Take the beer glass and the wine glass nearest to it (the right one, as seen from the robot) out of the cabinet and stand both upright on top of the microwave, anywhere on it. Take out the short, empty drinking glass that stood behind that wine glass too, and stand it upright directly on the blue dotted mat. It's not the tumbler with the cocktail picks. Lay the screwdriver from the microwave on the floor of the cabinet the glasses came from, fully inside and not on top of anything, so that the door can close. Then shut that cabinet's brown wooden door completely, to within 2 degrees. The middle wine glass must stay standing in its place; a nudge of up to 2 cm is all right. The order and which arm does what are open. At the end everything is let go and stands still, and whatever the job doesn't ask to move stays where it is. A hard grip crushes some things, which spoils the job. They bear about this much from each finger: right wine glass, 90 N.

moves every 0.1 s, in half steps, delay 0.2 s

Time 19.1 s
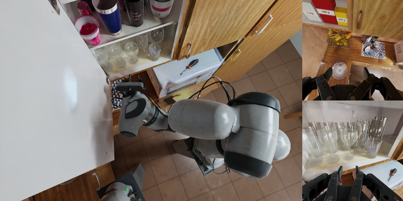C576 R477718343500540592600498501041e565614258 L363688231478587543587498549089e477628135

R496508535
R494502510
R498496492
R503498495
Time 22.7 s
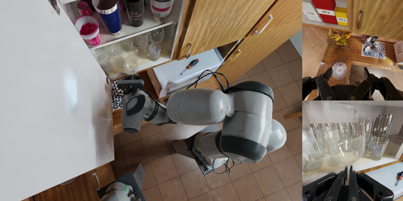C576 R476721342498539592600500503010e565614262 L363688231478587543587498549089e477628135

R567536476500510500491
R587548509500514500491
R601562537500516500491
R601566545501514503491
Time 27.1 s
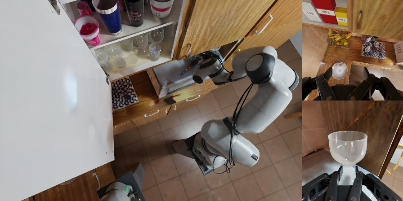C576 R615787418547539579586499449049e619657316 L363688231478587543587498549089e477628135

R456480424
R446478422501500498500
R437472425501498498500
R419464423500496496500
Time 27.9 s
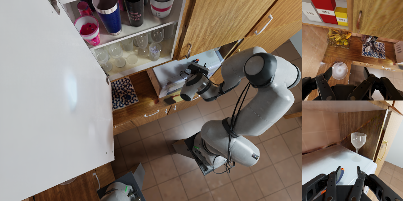C576 R586776386544537582589495454050e609644312 L363688231478587543587498549089e477628135

R403446432503494495528
R402438439504494498524e466478492
R402438441504494498515e471486495
R407436449504494498505
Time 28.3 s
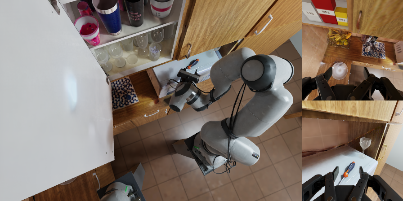C576 R565765372540534585591493460073e601639310 L363688231478587543587498549089e477628135

R404432454505494499500
R400428454507492500500
R402428453507494500500
R403430456506494501500
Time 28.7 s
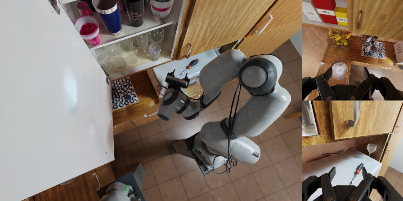C576 R544751361535530589594494465078e593636309 L363688231478587543587498549089e477628135

R399430458506494501500
R401428459506494501500
R404428458504494500500
R404424463504494500500
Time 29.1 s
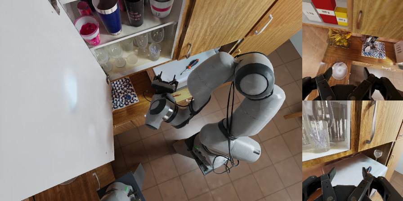C576 R522735352529525592596497471078e583633306 L363688231478587543587498549089e477628135

R404422466504496500500
R405420468504496500500
R405418468504496500500
R410418476502496501500e464476458
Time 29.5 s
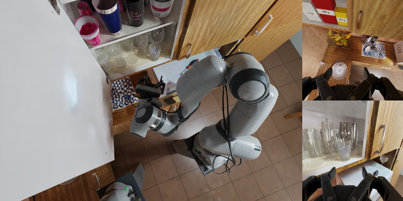C576 R501719344525521595597498475078e575630302 L363688231478587543587498549089e477628135

R413420480502496501500e466476455
R433434508502496501500
R456454532
R490482582
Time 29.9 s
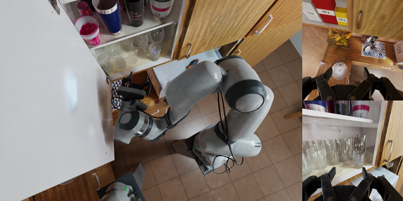C576 R484701340521518596598499479078e569627297 L363688231478587543587498549089e477628135

R505492607500498500500
R515502594e535496504
R509504565e523494497
R500494523
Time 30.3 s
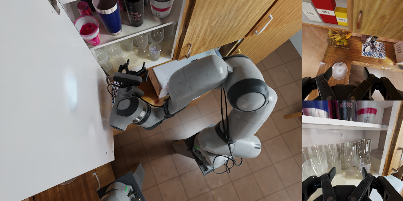C576 R485700360521519596598499479078e572626297 L363688231478587543587498549089e477628135

R496494507
hold
hold
R503502523
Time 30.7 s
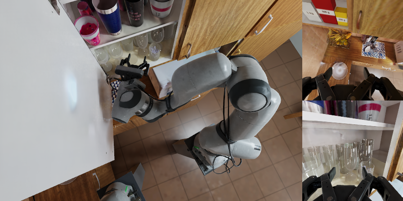C576 R485699363521518596598499479078e574626297 L363688231478587543587498549089e477628135

R506504545
R510506566
R509506565
R508506562
R508506562e507502504
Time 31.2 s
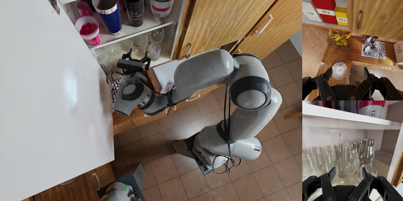C576 R487700374521518596598499479078e576627299 L363688231478587543587498549089e477628135

R508508558e505502503
R507504552
R504502537
R504504530
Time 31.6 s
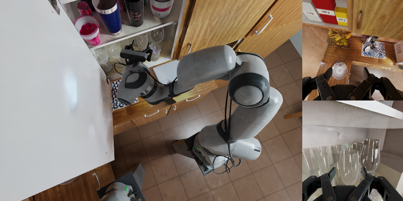C576 R490701386521518596598499479078e578628301 L363688231478587543587498549089e477628135

R500502516
R497500505
R497500501500498500460
R497500501500498500460
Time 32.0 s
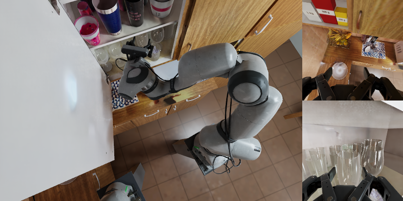C576 R490702389521518596598499479078e578629302 L363688231478587543587498549089e477628135

R499498502500500500460
R500498500500500500460
R500498500500500500460
R500498500500500500460
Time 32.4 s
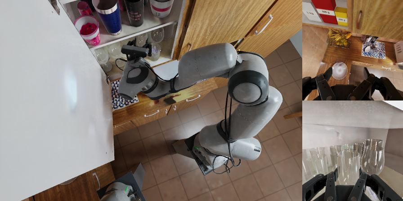C576 R490702389520518596598499480056e578629302 L363688231478587543587498549089e477628135

R500498500500500500460
hold
R499490486
R495480472
R496482447
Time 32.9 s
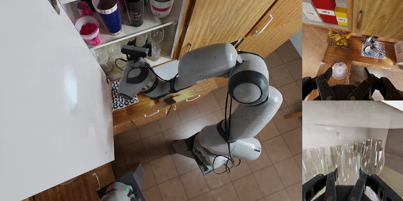C576 R490701389520519596598499480056e578628301 L363688231478587543587498549089e477628135

R497490434
R500498424
R500496424
R503496419e488472454
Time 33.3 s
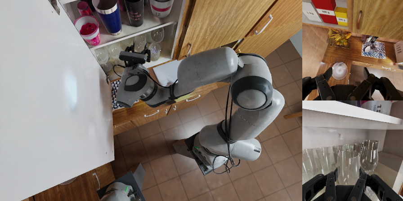C576 R488699376520519596598499480056e577625296 L363688231478587543587498549089e477628135

R505496415e488472449
R506496413
R505496415
R508500419
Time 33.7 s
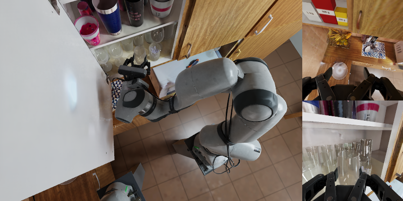C576 R488698358520518596598499480056e575621289 L363688231478587543587498549089e477628135

R506500418
R520514429502504501490
R534528441502508501490e483488469
R560556484502512501490e482492476
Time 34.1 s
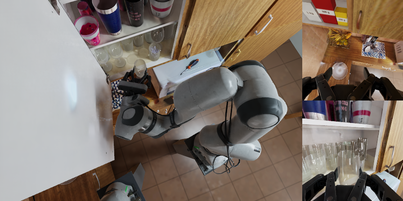C576 R489699341520519596598499479056e573619284 L363688231478587543587498549089e477628135

R575574518502516501490
R586590543500518500490
R584592542500518500490
R581588540502516501490
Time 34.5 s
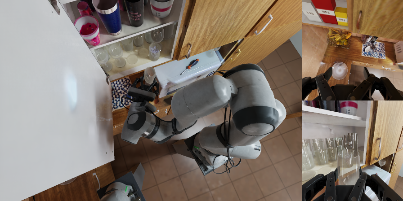C576 R505714342532519593595499468056e570619284 L363688231478587543587498549089e477628135

R584588542502516501490e482532552
R591582546502514501490e494530547
R592576544502512501490
R600568544500510500490
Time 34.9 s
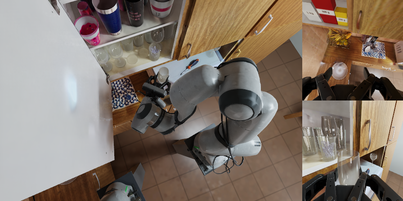C576 R525733351543519588590499456056e568625293 L363688231478587543587498549089e477628135

R606564545500508500490
R612552546
R614546543502500501490
R618534543
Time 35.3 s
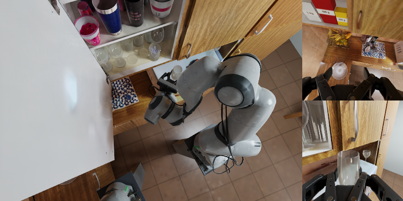C576 R547746360549519585587499451056e574629301 L363688231478587543587498549089e477628135

R620526544
R624524541500496500490
R622524540500494500490
R610518550500494500490e580502489
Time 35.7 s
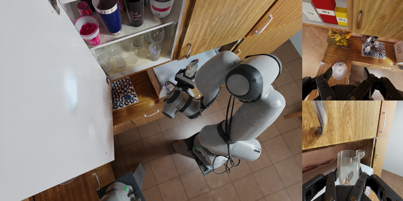C576 R574753368549519585587499451056e588630303 L363688231478587543587498549089e477628135

R602518559500494500490e576508488
R580518569
R559518573
R539514580
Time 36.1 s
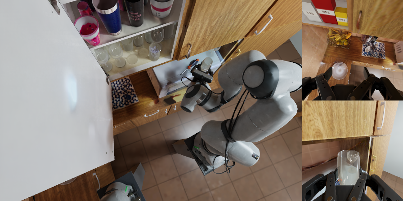C576 R596757380546519587589499454056e603632302 L363688231478587543587498549089e477628135

R540516583e544532516
R536520569e546536517
R533524556
R512526528
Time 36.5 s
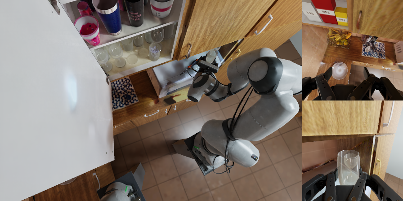C576 R604760396546518587589499454056e610637305 L363688231478587543587498549089e477628135

R499528513
R497520501
R503504502
R503496502
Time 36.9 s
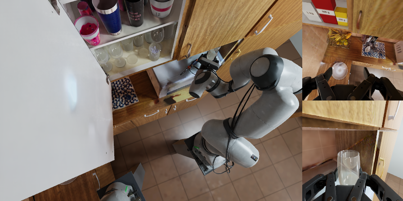C576 R606765400545519587589499454056e615642308 L363688231478587543587498549089e477628135

hold
hold
hold
R501498498502500501524
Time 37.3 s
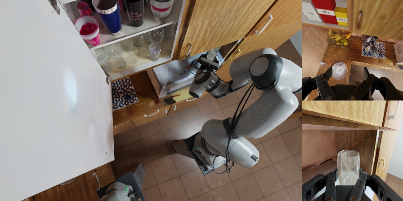C576 R606765400545519587589499454056e615643308 L363688231478587543587498549089e477628135

R500498500502500501524
R500498500500500500524
R498502499500500500516
R489498475500500500507
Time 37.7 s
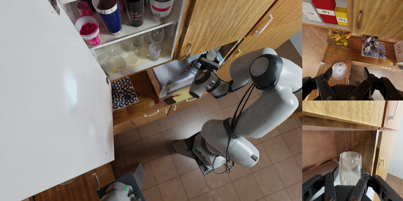C576 R606764400545518587589499454073e615643308 L363688231478587543587498549089e477628135

R477494452
R463488428
R457484422e493484489
R443484428e492490493
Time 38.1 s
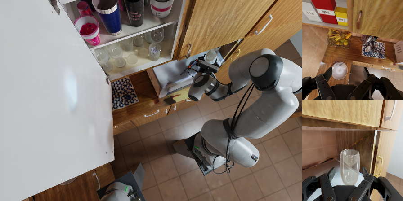C576 R602764392545518587589499454080e613641307 L363688231478587543587498549089e477628135

R434484434498500499500
R406484446497498501500
R387484451497498501500
R381484454497498498500e485536538
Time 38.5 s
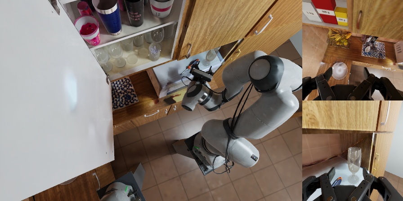C576 R587761378543519588590499456080e610641309 L363688231478587543587498549089e477628135

R385486455497498498500e491548543
R392482456494494499500
R387476456494488499500
R383464458493482500484
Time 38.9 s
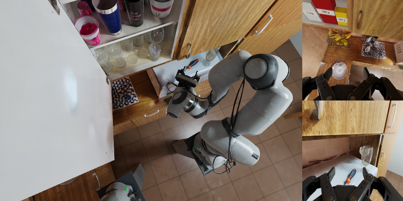C576 R561758368540522589592497460080e604644314 L363688231478587543587498549089e477628135

R389464457488478500484e487488495
R394458460486474501487e513474477
R397454462483470502500
R397446462484464500500
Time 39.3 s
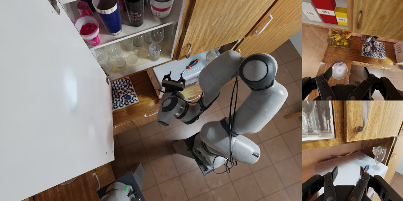C576 R536750359524529593597495477064e600643313 L363688231478587543587498549089e477628135

R398442464487462499500
R404434463488460500500e553468448
R404428463491458504500e566480450
R413418466493456505500
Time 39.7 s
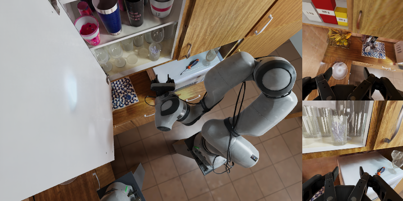C576 R512738350496538592600494506064e609638306 L363688231478587543587498549089e477628135

R419416472494454506500
R425434505494464506500
R431456539495474504500e516512500
R429482575499486502500e459492523
